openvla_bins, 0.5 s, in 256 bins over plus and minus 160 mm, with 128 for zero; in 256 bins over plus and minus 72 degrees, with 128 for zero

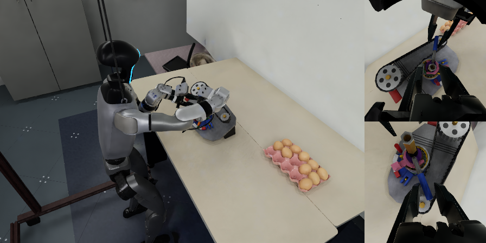R 146 -66 1125, -4 22 98, 54 -82 20, 26. L 56 -87 1137, 92 27 27, -12 88 -47, 31. Camera 863, 0 -74 -67

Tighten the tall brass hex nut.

128 128 128 128 128 128 87 128 128 128 128 128 128 98
